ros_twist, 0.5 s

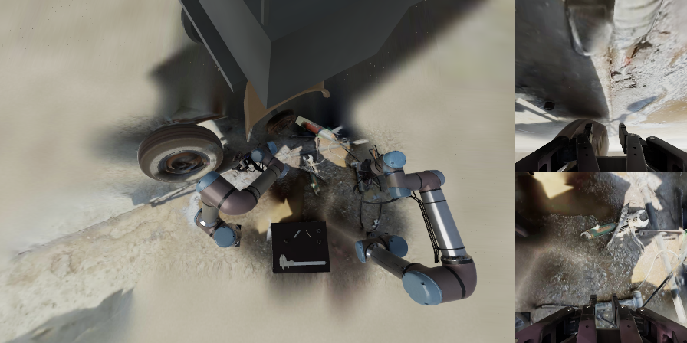R 372 -255 301, 0 1 -100, 100 -3 0, 24. L 442 481 84, -27 80 -53, -95 -31 1, 41. Camera 90 299 1480, 22 1 -97, 5 -100 0

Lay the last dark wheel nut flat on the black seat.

right_twist: {linear: {x: 0.000, y: 0.000, z: 0.000}, angular: {x: 0.00, y: 0.00, z: 0.00}}
right_gripper: {position: 0.024}
left_twist: {linear: {x: -0.003, y: 0.012, z: -0.002}, angular: {x: 0.00, y: 0.01, z: 0.02}}
left_gripper: {position: 0.040}
